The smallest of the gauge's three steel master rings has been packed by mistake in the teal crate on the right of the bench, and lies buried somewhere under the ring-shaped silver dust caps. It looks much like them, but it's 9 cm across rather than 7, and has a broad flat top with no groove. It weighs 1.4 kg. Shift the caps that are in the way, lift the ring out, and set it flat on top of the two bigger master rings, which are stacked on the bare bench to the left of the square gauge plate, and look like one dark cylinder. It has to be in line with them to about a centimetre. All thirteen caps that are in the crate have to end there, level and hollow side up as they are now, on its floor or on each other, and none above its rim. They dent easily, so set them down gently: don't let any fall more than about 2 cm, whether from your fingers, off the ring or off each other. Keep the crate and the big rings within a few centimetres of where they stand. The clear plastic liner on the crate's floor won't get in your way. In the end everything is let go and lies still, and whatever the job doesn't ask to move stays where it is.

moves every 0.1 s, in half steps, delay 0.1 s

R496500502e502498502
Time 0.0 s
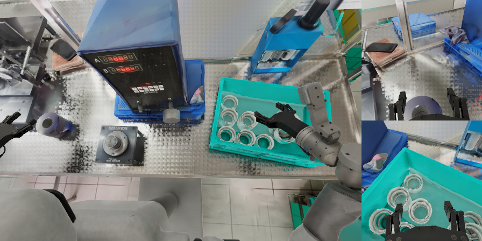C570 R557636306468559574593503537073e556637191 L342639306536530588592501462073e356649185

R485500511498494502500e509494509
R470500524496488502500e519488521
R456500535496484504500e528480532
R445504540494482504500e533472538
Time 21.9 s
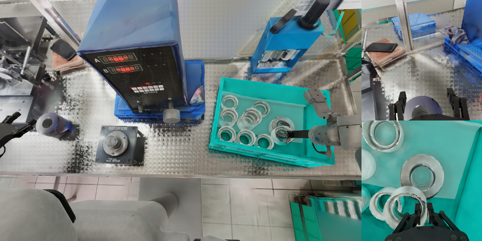C570 R586666290499597524600500502012e572565205 L342639306536530588592501462073e356649185

R473508492
R477506494
R480506495
R477508494e501510490
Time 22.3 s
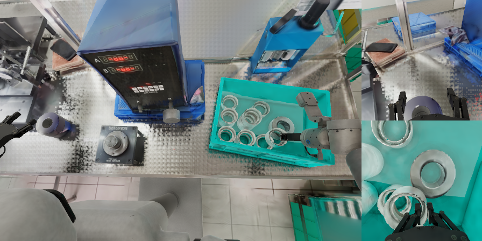C570 R582668289499597524600500502012e572564204 L342639306536530588592501462073e356649185

R473510492e501510488
R468508494
R468510494
R478508496
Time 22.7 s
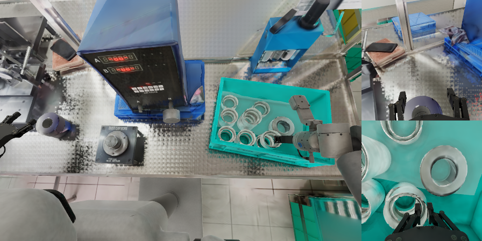C570 R576670287499597524600500502012e572565202 L342639306536530588592501462073e356649185

R490510497
R498512500
R500510500500500500517
R498506502500500500517e504512498
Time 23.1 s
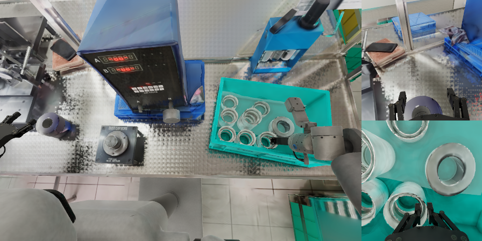C570 R575671287499597525600500502013e572565202 L342639306536530588592501462073e356649185

R500502500500500500513e504510498
R498502500
hold
hold
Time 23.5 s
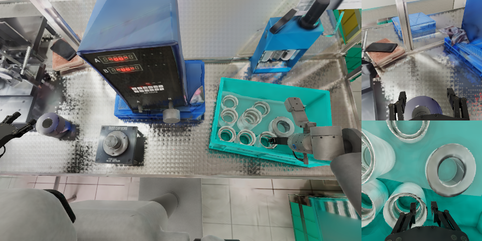C570 R575672287500597525600500502027e572566201 L342639306536530588592501462073e356649185

hold
R498470498
R500438498
R509440513502500498515
R513462519502500498515
R507482514502500500509
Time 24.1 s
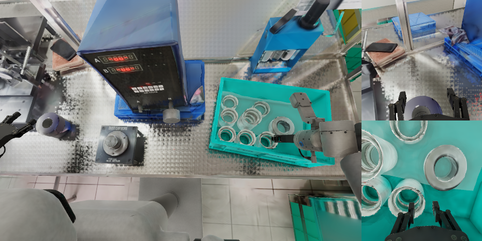C570 R575664287500597524600500502032e571564199 L342639306536530588592501462073e356649185

R503494508
hold
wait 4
R503498508e500500504
R514496523504494498500e503502516
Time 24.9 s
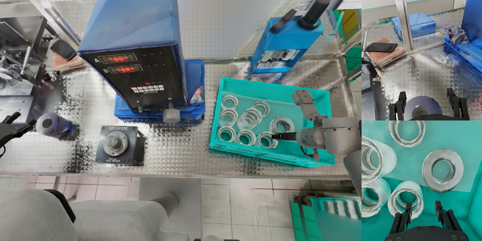C570 R576662289500597524600500502041e571564200 L342639306536530588592501462073e356649185

R525498542504488498500e508504532
R532500556506484498500e511510545
R536506560506480498500e511516549
R538512554502480498500e512522553
